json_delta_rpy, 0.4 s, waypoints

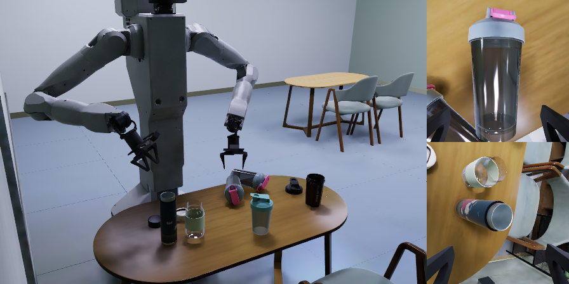R 465 -217 313, 50 40 -77, 78 17 60, 88. L 297 260 140, 40 -21 -89, -48 -88 0, 89. Base. Head 0 64. Camera 1845 -674 932, -83 44 -34, 47 88 0

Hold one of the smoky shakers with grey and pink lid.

{"right": {"position": {"x": -0.6, "y": 0.3, "z": -0.3}, "grip": 0.66}, "left": {"position": {"x": -6.2, "y": 1.8, "z": -7.8}, "rotation": {"roll": 0.7, "pitch": 4.7, "yaw": -0.8}, "grip": 1.00}, "head": {"pan": 0.0, "tilt": 0.1}}
